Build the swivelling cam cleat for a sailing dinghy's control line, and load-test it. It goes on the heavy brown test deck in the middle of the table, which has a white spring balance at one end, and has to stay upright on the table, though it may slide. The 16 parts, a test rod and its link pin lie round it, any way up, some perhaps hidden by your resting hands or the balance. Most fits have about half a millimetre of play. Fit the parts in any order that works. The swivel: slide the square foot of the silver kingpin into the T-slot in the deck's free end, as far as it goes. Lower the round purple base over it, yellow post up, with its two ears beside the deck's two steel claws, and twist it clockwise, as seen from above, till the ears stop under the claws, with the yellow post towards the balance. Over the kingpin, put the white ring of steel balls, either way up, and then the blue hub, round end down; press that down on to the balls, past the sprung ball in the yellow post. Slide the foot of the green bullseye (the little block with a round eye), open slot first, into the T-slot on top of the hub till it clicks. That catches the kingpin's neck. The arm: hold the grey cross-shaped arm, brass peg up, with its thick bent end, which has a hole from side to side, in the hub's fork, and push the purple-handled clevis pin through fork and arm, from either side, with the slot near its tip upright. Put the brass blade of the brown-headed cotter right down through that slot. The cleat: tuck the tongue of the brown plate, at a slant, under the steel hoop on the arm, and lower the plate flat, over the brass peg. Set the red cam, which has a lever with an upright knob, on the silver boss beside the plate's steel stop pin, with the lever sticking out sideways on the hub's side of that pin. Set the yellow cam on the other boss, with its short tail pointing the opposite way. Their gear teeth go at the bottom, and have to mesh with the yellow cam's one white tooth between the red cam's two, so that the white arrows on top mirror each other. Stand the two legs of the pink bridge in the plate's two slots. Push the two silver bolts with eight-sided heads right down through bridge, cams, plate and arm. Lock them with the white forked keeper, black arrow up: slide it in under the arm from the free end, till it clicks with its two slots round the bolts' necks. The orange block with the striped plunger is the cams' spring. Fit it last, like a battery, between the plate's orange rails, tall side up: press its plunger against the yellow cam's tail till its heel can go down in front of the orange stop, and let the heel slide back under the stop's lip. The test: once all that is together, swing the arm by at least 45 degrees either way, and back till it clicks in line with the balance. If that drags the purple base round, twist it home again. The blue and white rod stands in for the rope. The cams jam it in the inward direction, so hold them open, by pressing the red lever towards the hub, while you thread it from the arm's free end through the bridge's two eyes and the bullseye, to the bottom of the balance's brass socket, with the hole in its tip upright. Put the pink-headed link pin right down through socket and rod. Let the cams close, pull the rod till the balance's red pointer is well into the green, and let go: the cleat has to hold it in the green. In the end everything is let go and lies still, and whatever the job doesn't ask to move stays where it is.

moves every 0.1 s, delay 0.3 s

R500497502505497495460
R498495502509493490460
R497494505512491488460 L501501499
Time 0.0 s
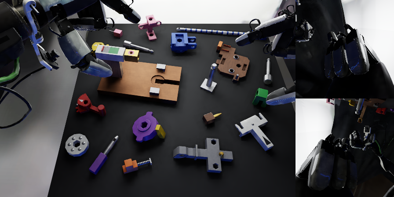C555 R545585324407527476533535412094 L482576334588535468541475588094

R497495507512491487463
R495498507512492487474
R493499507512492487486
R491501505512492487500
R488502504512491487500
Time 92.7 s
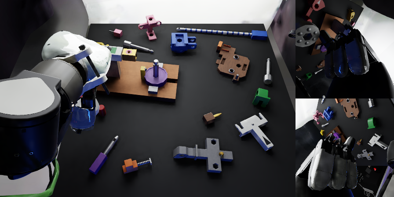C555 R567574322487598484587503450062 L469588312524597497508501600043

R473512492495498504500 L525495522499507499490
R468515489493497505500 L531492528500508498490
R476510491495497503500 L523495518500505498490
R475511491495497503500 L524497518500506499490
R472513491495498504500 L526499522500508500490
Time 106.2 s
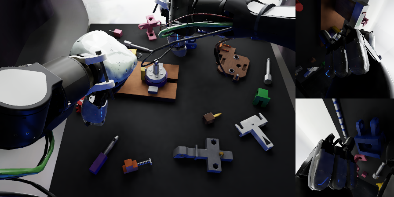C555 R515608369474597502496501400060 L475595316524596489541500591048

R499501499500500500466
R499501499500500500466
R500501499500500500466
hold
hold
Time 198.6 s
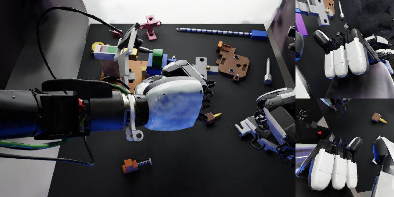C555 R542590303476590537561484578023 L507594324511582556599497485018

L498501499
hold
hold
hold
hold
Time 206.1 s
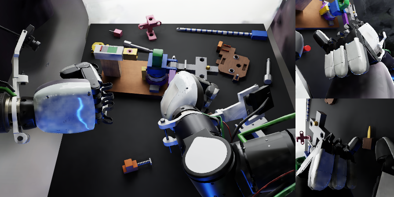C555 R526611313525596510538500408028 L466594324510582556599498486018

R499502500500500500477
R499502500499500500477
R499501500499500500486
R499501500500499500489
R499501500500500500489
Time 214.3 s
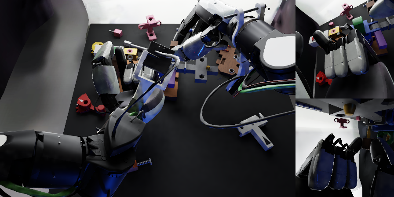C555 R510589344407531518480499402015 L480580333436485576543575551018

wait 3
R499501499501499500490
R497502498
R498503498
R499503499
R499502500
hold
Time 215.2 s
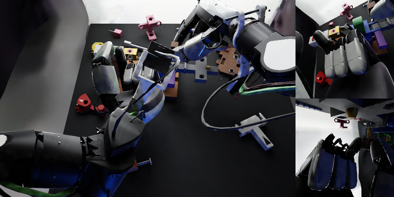C555 R510590344407531518481500402015 L480580333436485576543575551018

hold
hold
R500503500501499502490
R500506501502499503490
R502509501
R501509500
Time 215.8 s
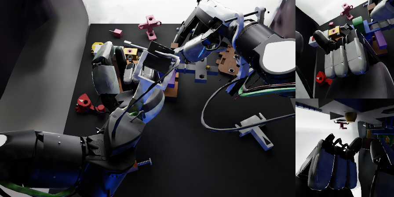C555 R510591344406530518481500402015 L480580333436485576543575551018

R500508500
R500507500
R500505500
R500502500
hold
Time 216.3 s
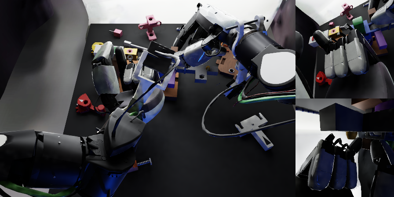C555 R510594344406528517482501402015 L480580333436485576543575551018

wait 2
R500501500500500500516
R500501500500500500516
R500501500500500500513
R500501500500500500508
R500501499500499500506
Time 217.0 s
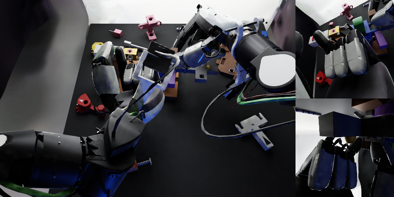C555 R510594344406528518482502402017 L480580333436485576543575551018

R499501499500499500505
R499500499499500500505
R500500499499500500505
R500496500500500500505
R501492500
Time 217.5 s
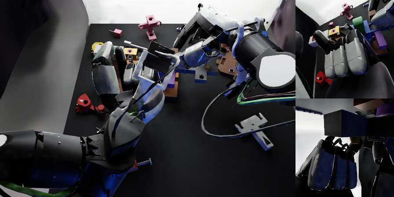C555 R510594345406528518481502402020 L480580333436485576543575551018

R501478500
R500466500
R502470504
R504484504
R504495503
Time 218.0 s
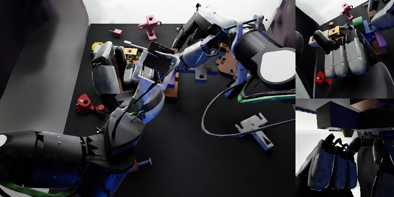C555 R509592343406530516483501401021 L480580333436485576543575551018

R503497502
R502497502
R502497502
R501498502
R501499501
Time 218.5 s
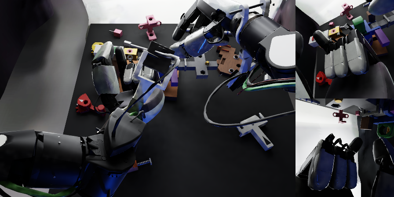C555 R509586344406529517482501402021 L480580333436485576543575551018

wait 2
R506485501
R513471501500500499500
R520464502500498497500
R524465502500496495500
R522482503499491492500
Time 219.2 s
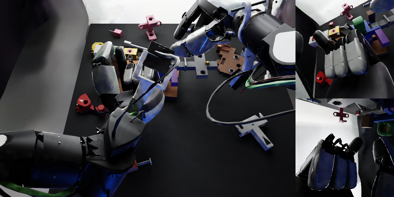C555 R511582343406530516484501401021 L480580333436485576543575551018

R517498504499488491500
R514512505499487489500
R511518504500486488500
R510519504500485489500
R508520504500484489500
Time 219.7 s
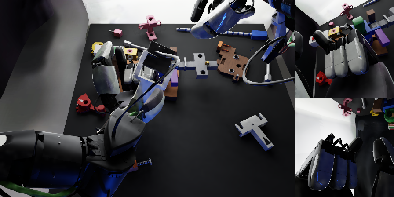C555 R519576344410543503497502400021 L480580333436485576543575551018

R510520503500484488500
R512519503501484489500
R512517502501484490500
R513516502501483490500
R513514502501483492500
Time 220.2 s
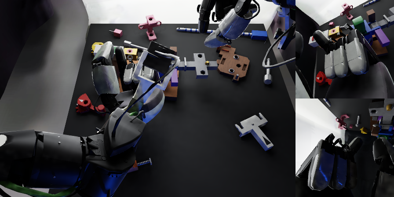C555 R526585346424562480526501403021 L480580333436485576543575551018

R514514502502482491500
R515512501502483493500
R515511501503482493500
R515509500503482494500
R515508500503482494500
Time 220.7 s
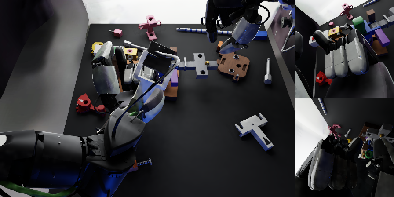C555 R533591347442573465550499414021 L480580333436485576543575551018

R515507499504482495500
R515507499504481496500
R515507498504482497500
R514507497504482498500
R507505497502489499500
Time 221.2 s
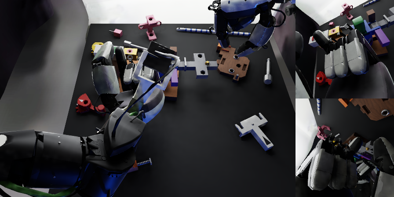C555 R542594347463582456574498433021 L480580333436485576543575551018

R502508496501494500500
R500510497501495500500
R500511494500495500500
R501509496501496500500
R501508496501496500500
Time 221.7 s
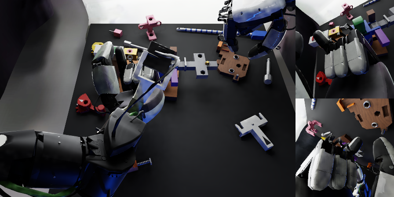C555 R547597346474586455587500450021 L480580333436485576543575551018

R501508496501496499500
R501509496501496499500
R499507497500497500500
R499504498
R498502500
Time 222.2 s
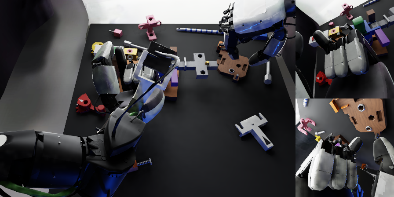C555 R548601345478587456590500456021 L480580333436485576543575551019

R498501500
hold
hold
hold
hold
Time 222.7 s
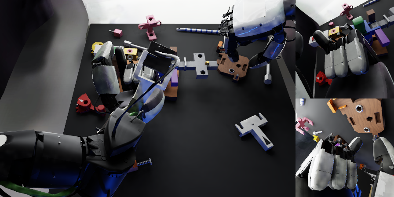C555 R548602344479587455591500458021 L480580333436485576543575551019

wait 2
R499508495
R498514492
R498517489
R499511493
R499508495
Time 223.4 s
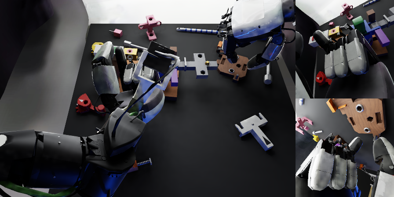C555 R547603343479587455591501458021 L480580333436485576543575551019

R499507496
R499508495
R499505497
R499504498
R498505498
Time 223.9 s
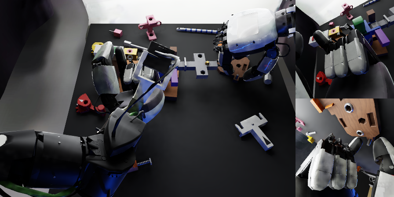C555 R546609340479587455591500459021 L480580333436485576543575551019

R498506497
R499504497500500500491
R498502498500500500491
R499502499500500500493
R500502500
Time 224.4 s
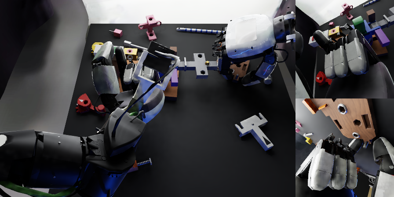C555 R546611339479587455591500458021 L480580333436485576543575551019

R500502500500500500485
R499501500500500500486
R500501499500500500493
R500501499500500500495
R500501500500500500495
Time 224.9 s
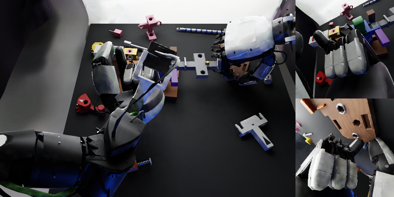C555 R545611339479587455591501458010 L480580333436485576543575551019

R500500500500500500495
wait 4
R501495501
R502489501
R503478501
R502468502
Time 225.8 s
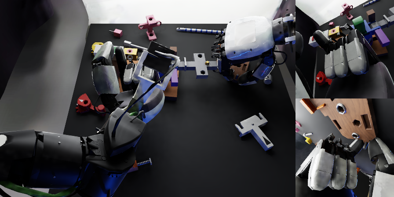C555 R545611339479587455591501458009 L480580333436485576543575551019

R503475505
R504487505
R504496502
R502498501
R501498501
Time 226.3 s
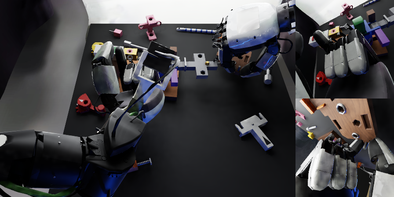C555 R545604338479586454591501459009 L480580333436485576543575551019

R501498501
R501498501
hold
hold
hold
hold
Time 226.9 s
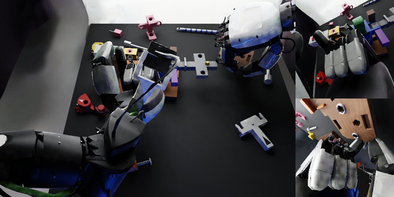C555 R546603338479587455591500459009 L480580333436485576543575551019

R498488499499498498495
R496476497499495497495
R491472496501491497496
R487474493501489496496
R485482489500487495496
R483487489500486495496
R482493488499486494496
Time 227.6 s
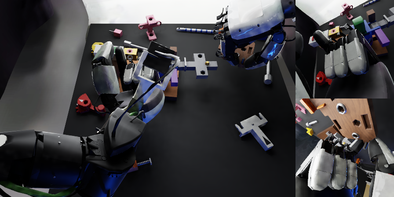C555 R544596337486587452593496465009 L480580333436485576543575551019

R479496488499487495496
R483497491500491497496
R485499493500492498496
R488501493499492497496
R489502493499492497496
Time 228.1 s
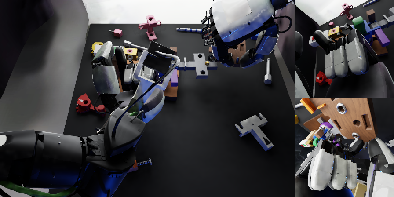C555 R538591332504587450598487484009 L480580333436485576543575551019

R490501495500494498496
R491502497500495498496
R492503498500495498496
R490503496499495498496
R489504496499495498496
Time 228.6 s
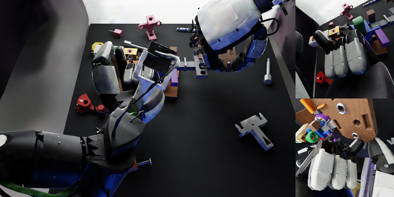C555 R535591330511586450598483493009 L480580333436485576543575551019

R492503497499496499496
R495501499
R498501500
hold
R498501499
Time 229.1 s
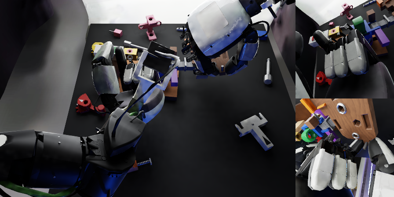C555 R532593329516585450598480499009 L480580333436485576543575551019

R498500499
hold
hold
hold
hold
hold
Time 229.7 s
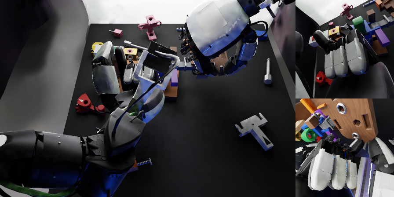C555 R531593329517585450598480499009 L480580333436485576543575551019

R497501500
R494503500501500500496
R493503499
R494503500501500503496
R496503500500499504496
R497503500500500504496
R497503500500501504496
R498502500500501503496
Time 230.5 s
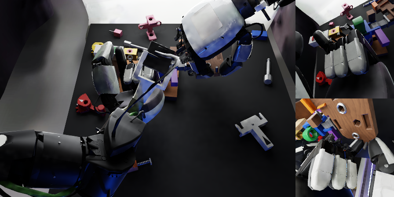C555 R529593329515586451598482500009 L480580333436485576543575551019

hold
hold
hold
hold
R500501500500500504496
